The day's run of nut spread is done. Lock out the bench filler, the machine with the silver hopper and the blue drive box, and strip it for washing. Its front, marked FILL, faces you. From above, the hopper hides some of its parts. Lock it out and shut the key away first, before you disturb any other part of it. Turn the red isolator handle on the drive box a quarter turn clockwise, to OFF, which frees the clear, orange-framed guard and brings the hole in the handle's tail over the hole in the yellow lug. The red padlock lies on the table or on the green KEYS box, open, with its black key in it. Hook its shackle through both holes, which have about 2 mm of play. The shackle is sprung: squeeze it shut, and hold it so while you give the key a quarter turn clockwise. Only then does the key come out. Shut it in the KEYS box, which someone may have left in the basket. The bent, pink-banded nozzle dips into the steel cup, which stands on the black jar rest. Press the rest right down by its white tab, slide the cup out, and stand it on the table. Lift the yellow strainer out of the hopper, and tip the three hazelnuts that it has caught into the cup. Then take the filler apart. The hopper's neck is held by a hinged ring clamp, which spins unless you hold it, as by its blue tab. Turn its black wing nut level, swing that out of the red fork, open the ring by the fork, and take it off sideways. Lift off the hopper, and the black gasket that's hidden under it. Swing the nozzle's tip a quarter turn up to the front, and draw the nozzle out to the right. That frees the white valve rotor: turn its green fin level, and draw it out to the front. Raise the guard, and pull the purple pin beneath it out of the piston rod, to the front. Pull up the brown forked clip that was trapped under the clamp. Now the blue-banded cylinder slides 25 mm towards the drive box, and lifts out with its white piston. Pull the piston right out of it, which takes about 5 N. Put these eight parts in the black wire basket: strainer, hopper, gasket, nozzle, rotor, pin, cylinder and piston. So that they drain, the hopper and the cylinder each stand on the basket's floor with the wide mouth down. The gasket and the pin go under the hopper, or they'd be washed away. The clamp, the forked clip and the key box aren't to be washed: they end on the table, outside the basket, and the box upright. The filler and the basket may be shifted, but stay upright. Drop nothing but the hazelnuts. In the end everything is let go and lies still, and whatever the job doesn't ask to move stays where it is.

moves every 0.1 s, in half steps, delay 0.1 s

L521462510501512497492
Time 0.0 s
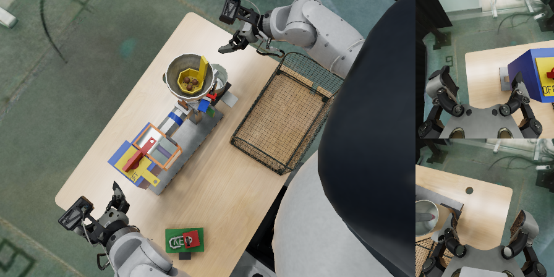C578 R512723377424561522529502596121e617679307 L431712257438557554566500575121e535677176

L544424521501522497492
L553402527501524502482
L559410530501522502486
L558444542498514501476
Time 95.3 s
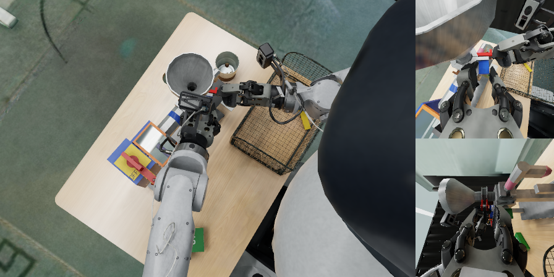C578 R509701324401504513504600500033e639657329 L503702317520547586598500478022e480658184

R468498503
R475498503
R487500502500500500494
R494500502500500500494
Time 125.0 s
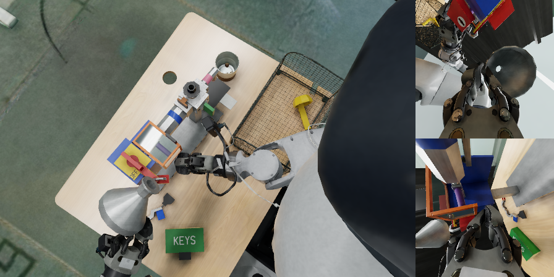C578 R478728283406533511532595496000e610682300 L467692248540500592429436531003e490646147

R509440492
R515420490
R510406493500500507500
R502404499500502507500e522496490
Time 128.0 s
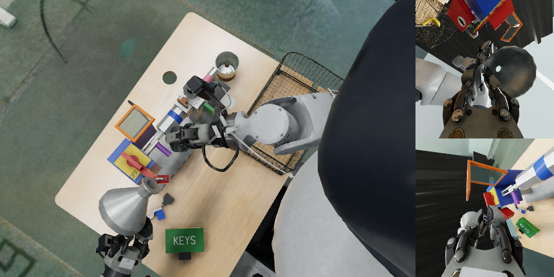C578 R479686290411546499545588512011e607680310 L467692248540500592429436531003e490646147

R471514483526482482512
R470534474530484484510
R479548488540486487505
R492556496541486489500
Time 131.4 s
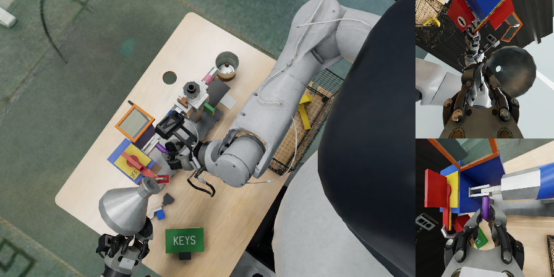C578 R474718286426565516555546570015e562656340 L467692248540500592429436531003e490646147

R515500487e487486502
R512500489e479480505
R510498490
R514498488
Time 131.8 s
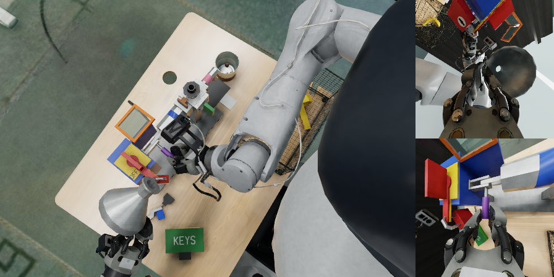C578 R477718284426565516556546569015e561655340 L467692248540500592429436531003e490646147

R514500488
R515502487e483486500
R515502487e477480501
R504496492
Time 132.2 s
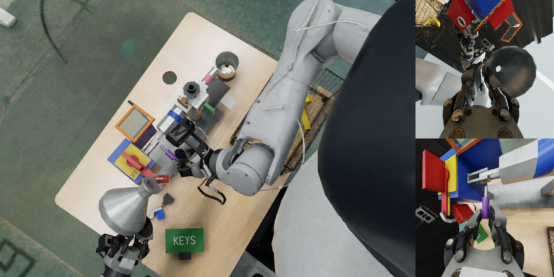C578 R480718282426566516556546569015e560654340 L467692248540500592429436531003e490646147

R501496494
hold
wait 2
R524506503505486494490
R547514509511472488490
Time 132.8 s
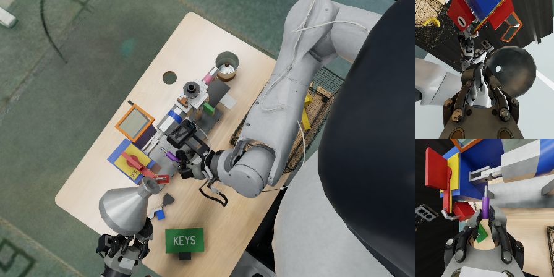C578 R481718281426566515554545571015e559652341 L467692248540500592429436531003e490646147

R561514526511468488490
R563510539510468490490e511420558
R543504534507480495490e500434539
R538502537508480497490
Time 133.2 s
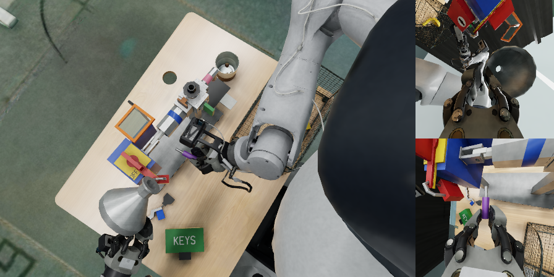C578 R492721284429571504541537583015e561642349 L467692248540500592429436531003e490646147

R551504538505474497490
R551508542507478495490
R549508546507478495490
R554508543505474497490
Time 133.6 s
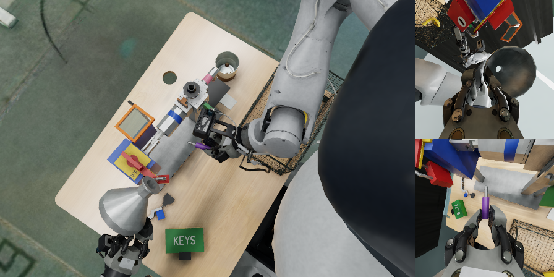C578 R501722290431572494527533590015e564630356 L467692248540500592429436531003e490646147

R553510549505478497490
R552514547505478497490
R556516546506474498490
R552518544506478498490e537468518
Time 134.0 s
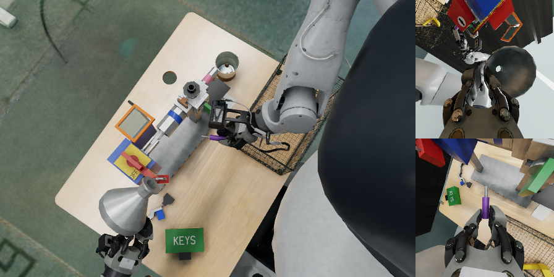C578 R512724297434573483510531595015e569620360 L467692248540500592429436531003e490646147

R551522542507478495490e535474515
R554526543507474495490
R547524540507478495490
R548528538507478495490
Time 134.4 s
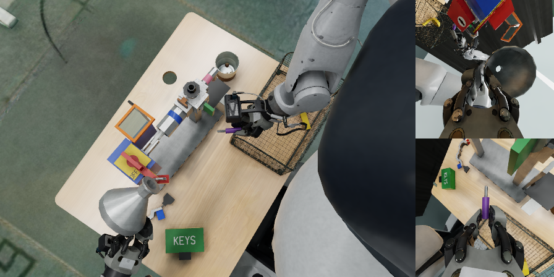C578 R522728304440575474493528596015e574615363 L467692248540500592429436531003e490646147

R553532534507474495490
R548530530507478495490
R545532527507476495490
R551540525508472494490e497506499
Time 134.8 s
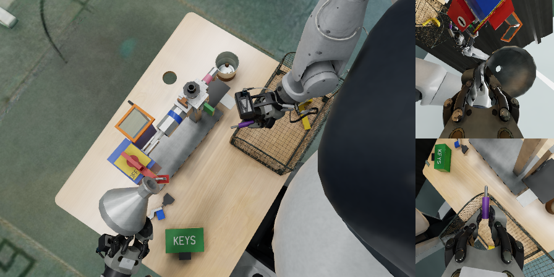C578 R532734309447578467478525594015e574612363 L467692248540500592429436531003e490646147

R543536524508478494490e500508500
R544538518508478494490
R550544516508472494490
R543540514505478494490
